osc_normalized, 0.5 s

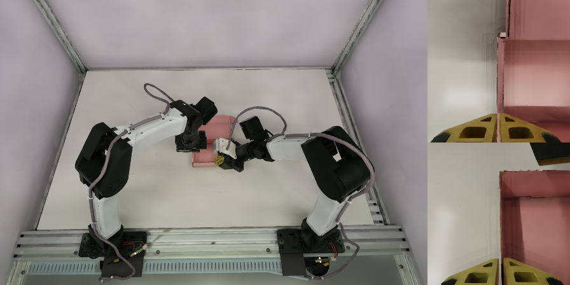R 262 -23 40, -2 80 -60, 100 1 -1, 1. L 303 66 62, 12 2 -99, 1 -100 -2, 0. Camera -112 -5 852, 49 -1 -87, -2 -100 0

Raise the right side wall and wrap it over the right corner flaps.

[0.000, 0.000, 0.000, 0.000, 0.000, 0.000, 1.00, -0.010, 0.006, -0.004, 0.009, 0.006, -0.008, 1.00]
